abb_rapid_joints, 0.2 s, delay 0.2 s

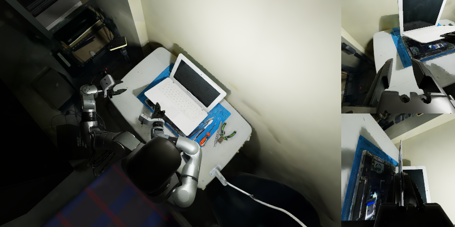R joints -89 12 93 1 46 61 -47, 206 206 135, 62 71 -34, 48 0 88, 4. L joints 28 48 63 3 -30 22 -75, 148 387 165, 80 -29 -53, -33 -95 2, 39. Camera 108 16 1004, 13 13 -98, 71 -71 0
T_ROB_R: MoveAbsJ [-89.2,12.1,92.5,1.0,45.6,60.6,-47.2], vmax, fine, tool0;
T_ROB_R: g_MoveTo 4.4;
T_ROB_L: MoveAbsJ [28.0,47.6,63.2,3.2,-30.4,22.4,-75.0], vmax, fine, tool0;
T_ROB_L: g_MoveTo 39.3;

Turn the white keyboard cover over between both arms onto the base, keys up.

T_ROB_R: MoveAbsJ [-88.8,12.3,93.0,0.7,44.8,61.3,-47.5], vmax, fine, tool0;
T_ROB_R: g_MoveTo 0.0;
T_ROB_L: MoveAbsJ [28.4,47.7,63.6,3.1,-30.5,22.8,-74.7], vmax, fine, tool0;
T_ROB_L: g_MoveTo 39.8;
